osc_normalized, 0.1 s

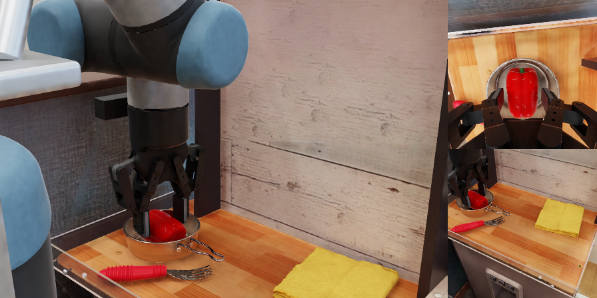R 309 173 43, -1 0 -100, 100 -7 -1, 51. Camera -105 -339 354, 68 66 -31, 69 -72 0

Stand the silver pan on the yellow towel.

[-0.016, -0.136, 0.063, 0.003, -0.004, -0.017, -0.17]
